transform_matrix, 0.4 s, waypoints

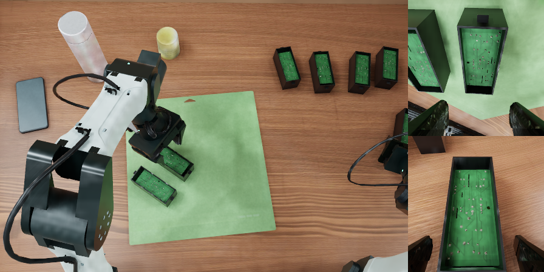R 324 -452 25, 76 -27 -59, -34 -94 0, 75. L 293 118 98, -24 -27 -94, 81 -59 -4, 48. Camera 45 49 863, 35 -1 -94, -2 -100 1
right matrix: 0.556 -0.338 0.759 0.324 -0.204 -0.941 -0.270 -0.452 0.806 -0.005 -0.592 0.025; gripper: 0.075
left matrix: 0.544 0.806 -0.235 0.293 0.762 -0.591 -0.265 0.118 -0.353 -0.035 -0.935 0.098; gripper: 0.048

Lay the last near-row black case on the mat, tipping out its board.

right matrix: 0.557 -0.329 0.763 0.324 -0.199 -0.944 -0.261 -0.449 0.806 -0.006 -0.592 0.024; gripper: 0.076
left matrix: 0.556 0.805 -0.206 0.294 0.756 -0.593 -0.278 0.117 -0.346 -0.001 -0.938 0.108
